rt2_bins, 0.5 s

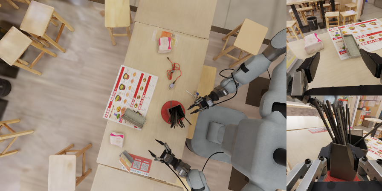R 350 -109 148, 68 73 -11, 74 -66 13, 31. L 533 159 168, 86 -28 -42, -31 -95 0, 73. Camera 649 -46 1142, 2 -8 -100, -97 -26 0

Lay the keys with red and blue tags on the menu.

0 105 123 80 47 140 225 178 128 128 128 128 128 128 71
